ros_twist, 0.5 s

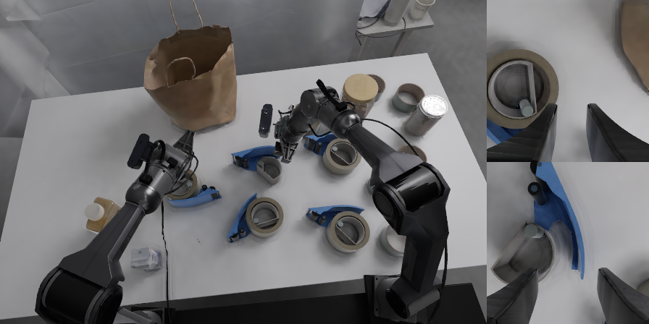R 409 -84 105, 10 33 -94, 96 -29 0, 47. L 372 178 153, 44 11 -89, 79 -52 33, 21. Camera 15 14 871, 42 1 -91, -11 -99 -6

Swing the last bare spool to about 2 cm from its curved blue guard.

right_twist: {linear: {x: 0.001, y: 0.014, z: -0.068}, angular: {x: 0.00, y: -0.01, z: -0.03}}
right_gripper: {position: 0.047}
left_twist: {linear: {x: 0.000, y: 0.000, z: 0.000}, angular: {x: 0.00, y: 0.00, z: 0.00}}
left_gripper: {position: 0.020}
